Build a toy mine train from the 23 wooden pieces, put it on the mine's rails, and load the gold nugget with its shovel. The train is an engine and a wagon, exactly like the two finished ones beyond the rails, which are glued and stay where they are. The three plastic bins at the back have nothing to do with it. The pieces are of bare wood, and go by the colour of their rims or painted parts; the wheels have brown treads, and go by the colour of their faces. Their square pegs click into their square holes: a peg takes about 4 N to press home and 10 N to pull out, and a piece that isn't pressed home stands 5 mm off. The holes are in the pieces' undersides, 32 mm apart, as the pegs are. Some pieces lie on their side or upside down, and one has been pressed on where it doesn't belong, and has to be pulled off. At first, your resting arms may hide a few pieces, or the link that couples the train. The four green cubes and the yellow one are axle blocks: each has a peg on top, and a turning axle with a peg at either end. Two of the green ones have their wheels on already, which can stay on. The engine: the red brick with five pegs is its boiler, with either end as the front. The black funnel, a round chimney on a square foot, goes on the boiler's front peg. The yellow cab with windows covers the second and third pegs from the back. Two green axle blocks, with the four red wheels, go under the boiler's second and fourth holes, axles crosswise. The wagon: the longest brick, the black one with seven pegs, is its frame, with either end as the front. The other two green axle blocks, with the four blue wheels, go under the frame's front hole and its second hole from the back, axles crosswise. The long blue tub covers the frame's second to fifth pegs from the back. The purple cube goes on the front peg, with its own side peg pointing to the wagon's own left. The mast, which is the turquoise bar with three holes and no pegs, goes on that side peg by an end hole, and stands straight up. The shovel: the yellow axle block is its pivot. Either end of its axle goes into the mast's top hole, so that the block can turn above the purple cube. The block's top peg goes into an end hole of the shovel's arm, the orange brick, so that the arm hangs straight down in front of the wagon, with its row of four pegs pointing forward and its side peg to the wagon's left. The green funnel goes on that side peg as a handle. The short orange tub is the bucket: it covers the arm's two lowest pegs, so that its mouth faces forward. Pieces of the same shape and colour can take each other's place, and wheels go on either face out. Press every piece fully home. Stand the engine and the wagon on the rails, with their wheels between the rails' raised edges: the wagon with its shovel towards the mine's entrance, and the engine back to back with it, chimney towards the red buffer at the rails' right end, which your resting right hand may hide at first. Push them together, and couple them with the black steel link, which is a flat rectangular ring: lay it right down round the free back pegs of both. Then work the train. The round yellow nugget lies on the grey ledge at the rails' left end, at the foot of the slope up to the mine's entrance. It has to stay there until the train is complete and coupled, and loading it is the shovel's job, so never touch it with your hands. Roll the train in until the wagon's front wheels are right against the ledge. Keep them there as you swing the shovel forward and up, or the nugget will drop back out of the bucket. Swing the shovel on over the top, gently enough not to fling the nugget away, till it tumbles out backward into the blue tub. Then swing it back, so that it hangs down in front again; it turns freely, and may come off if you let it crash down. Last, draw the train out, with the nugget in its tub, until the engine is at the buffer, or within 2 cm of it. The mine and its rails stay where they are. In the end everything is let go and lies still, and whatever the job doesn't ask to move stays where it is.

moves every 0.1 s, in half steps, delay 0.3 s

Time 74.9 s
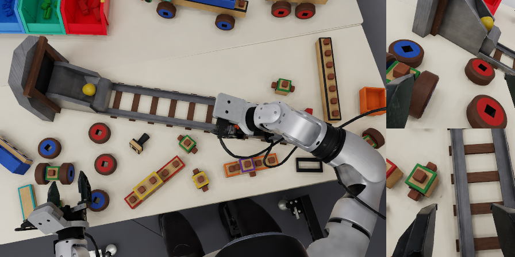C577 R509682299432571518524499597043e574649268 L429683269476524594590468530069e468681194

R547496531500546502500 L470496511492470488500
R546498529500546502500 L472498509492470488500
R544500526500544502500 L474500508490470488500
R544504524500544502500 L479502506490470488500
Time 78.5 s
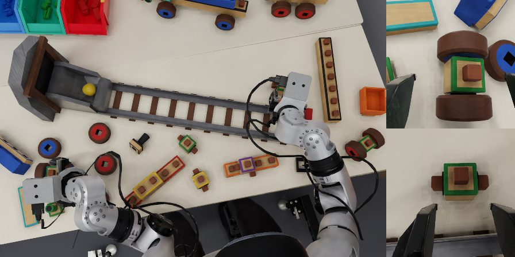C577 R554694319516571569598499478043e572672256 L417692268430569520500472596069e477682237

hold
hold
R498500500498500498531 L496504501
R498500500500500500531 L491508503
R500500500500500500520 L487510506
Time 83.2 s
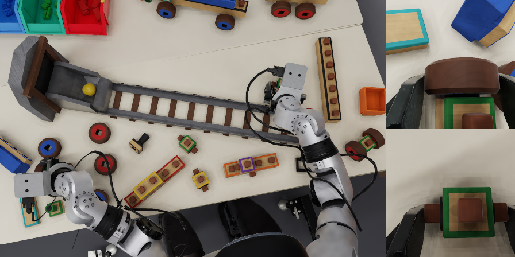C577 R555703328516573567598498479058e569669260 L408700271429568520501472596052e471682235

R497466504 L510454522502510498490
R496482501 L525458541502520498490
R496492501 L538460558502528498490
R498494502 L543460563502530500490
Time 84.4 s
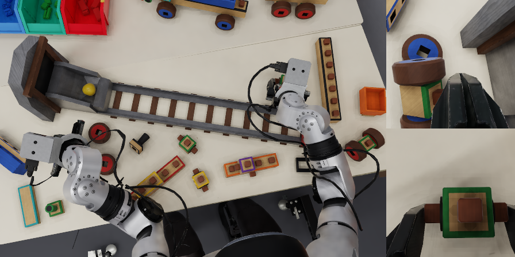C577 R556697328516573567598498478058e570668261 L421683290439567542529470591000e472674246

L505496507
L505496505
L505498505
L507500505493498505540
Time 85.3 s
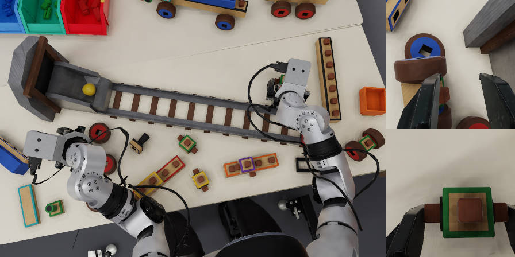C577 R556697328516573567598498479058e570668261 L422683290436567537528476593036e473675246

L519504497465482522500
L519504497463482524500e535486523
L513506494463482524500e533482522
L510510492463480524500
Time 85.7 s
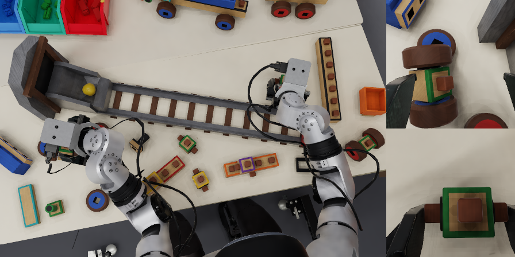C577 R556697328516572567598498478058e570668261 L425685290426565518521497598068e476674248

L496510487465480524500
L497512491467484523500
L497508493474488518500
L493506493481490515500e505482515
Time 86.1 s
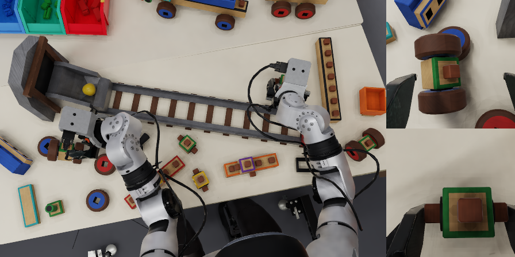C577 R556697328516572567598498478058e570668261 L428686289417556498511520597068e481671251

L491504494483490513500e505480515
L491506494486492512500
L491504494490494508500
L496498497497498504500
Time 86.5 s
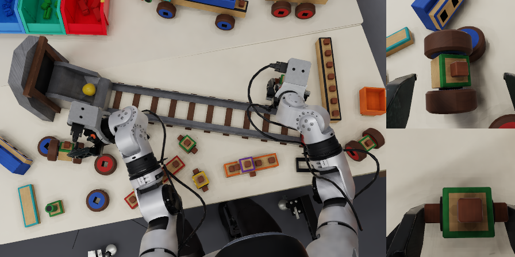C577 R556697328516572567598498478058e570668261 L428688288413547485502534594068e481669253

L498492500
L498492502
L500494502
L500496502
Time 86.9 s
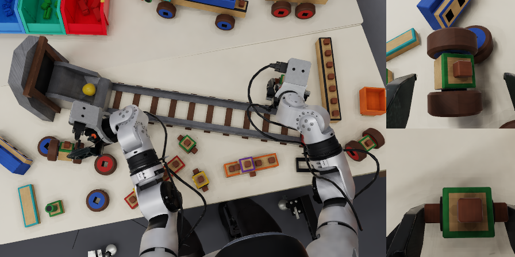C577 R556697328516572567598498478058e570668261 L427690288412544480499539592068e481667254

hold
hold
hold
hold
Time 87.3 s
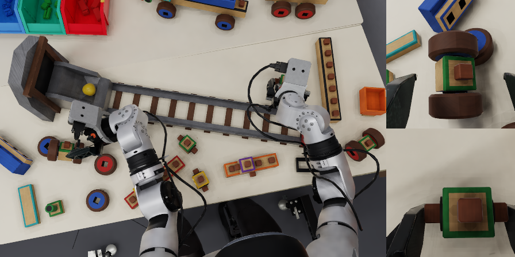C577 R556697328516572567598498478058e570668261 L426689288412543480498539592068e481667254

L494502499
L489504496500498502500
L485506495
L485506493
L487506494498498500500
L485508493
L483510491
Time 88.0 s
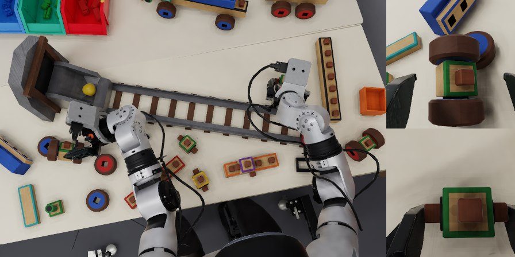C577 R556697328516572567598498478058e570668261 L425689287412542480497539592068e480667254

L485508495e499494504
L485508495500498500500e501494504
L487508492
L485508493
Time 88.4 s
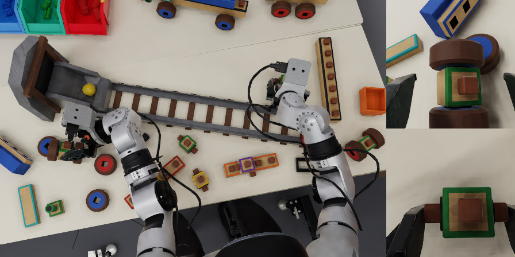C577 R556697328516572567598498478058e570668261 L422690287412542479497539592068e478667254

L485506493
L483508493
L485508495
L485510493
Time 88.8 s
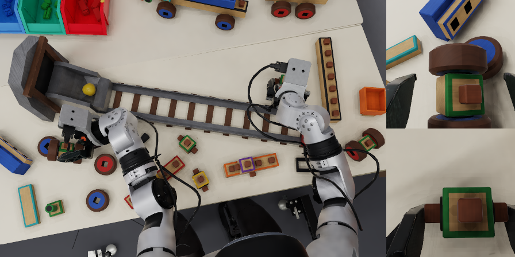C577 R556697328516572567598498478058e570668261 L420691286412542478496539592068e478666255

L487512494
L485510493
L483512493
L483512493
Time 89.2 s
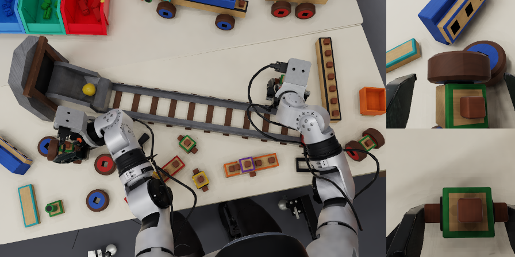C577 R556697328516572567598498478058e570668261 L418692285412542478496539592068e476665255

L487512494
L493508495
L496504497
L498504498
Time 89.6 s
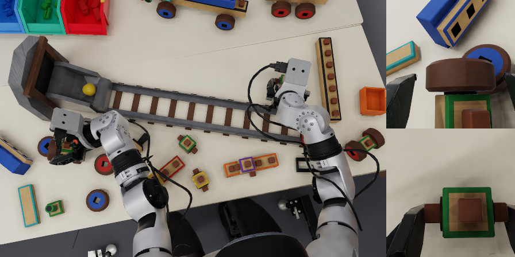C577 R556697328516572567598498478058e570668261 L415693285412542478496539592068e474665254

L499504496
L498502498
L498502498
L498504498
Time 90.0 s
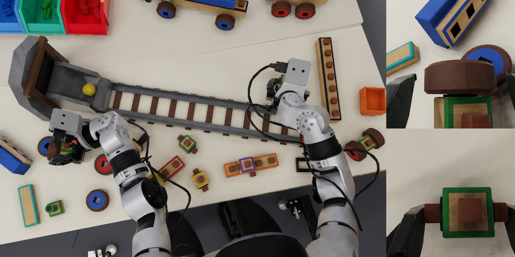C577 R556697328516572567598498478058e570668261 L415694285412542478496539592068e474665254

hold
hold
hold
hold
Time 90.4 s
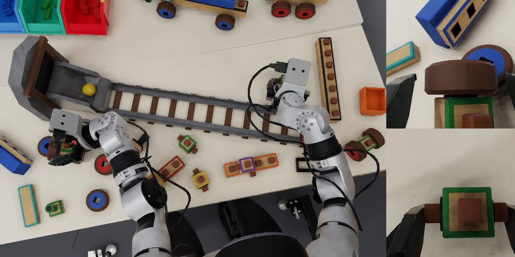C577 R556697328516572567598498478058e570668261 L415694284412542478496540592068e474665254

L500500500500500500460
L500500500500500500460
L500500498500500500460
L500500500500500500460
L500500500500500500460
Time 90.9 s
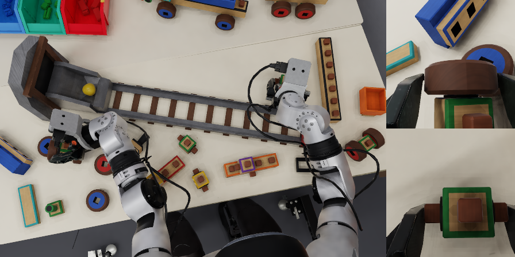C577 R556697328516572567598498478058e570668261 L415694284412542478496539592054e474665254

L500500500500500500460
L500492500
L500484500
L500468500
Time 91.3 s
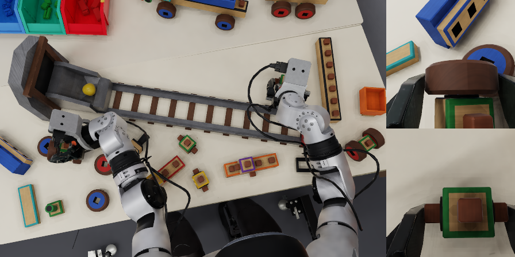C577 R556697328516572567598498478058e570668261 L415694284412542478496539592052e474665254

L500458500
L509446508502510500490
L517436517506520499490
L530434528509532497490
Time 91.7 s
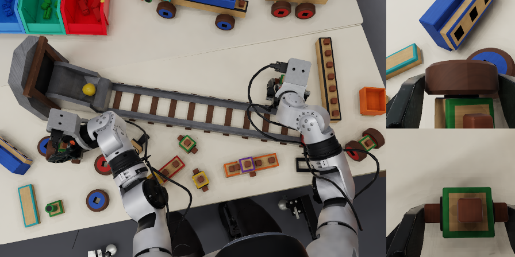C577 R556697328516572567598498478058e570668261 L415692284413543478496539592051e475665254

L533438528509538497490
L539446531509544496490
L541452534509546496490
L544460536509546494490
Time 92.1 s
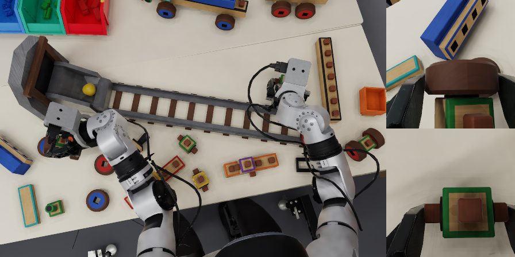C577 R556697328516572567598498478058e570668261 L418683287412546490508536593051e478667254

L546466537508546491490
L548474537508546491490
L548478537506546491490
L548482535506546489490
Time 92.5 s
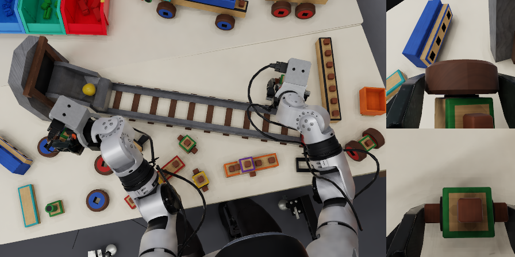C577 R556697328516572567598498478058e570668261 L424675292414549515533531589051e480669253

L548486539506544491490
L534490524503532492490
L536492525502534490490e446498486
L544494528501540486490e440492485
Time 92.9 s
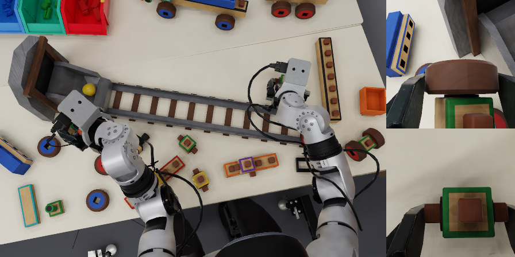C577 R556697328516572567598498478058e570668261 L431672298424554537556524579051e478669253

L562500542502550478490
L564506542500550478490
L558510537500546478490
L555508534500546480490
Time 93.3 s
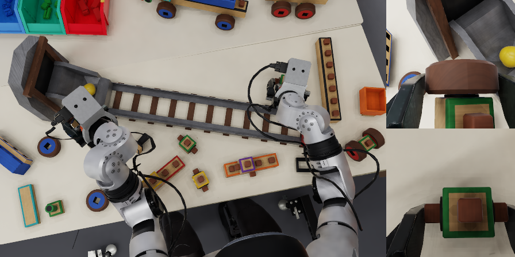C577 R556697328516572567598498478058e570668261 L436670302435556551571521567052e471668251

L556510537500546478490
L554512536498544477490
L554516536498542475490
L553518534496540475490e458470486
